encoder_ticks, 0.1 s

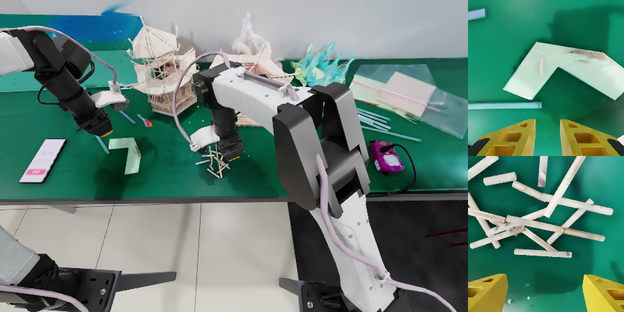R joints 37 139 119 -70 0 -79, 376 -26 36, 1 0 -100, 89 45 1, 54. L joints 2 116 96 -70 0 49, 387 325 99, 0 1 -100, -72 -69 -1, 17. Camera 60 -78 528, 50 5 -86, 5 -100 -3
2472,3625,3399,1252,2053,1145,54,2071,3368,3146,1247,2050,2601,17

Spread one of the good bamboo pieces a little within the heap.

2477,3623,3395,1255,2053,1138,55,2071,3368,3146,1247,2050,2601,18
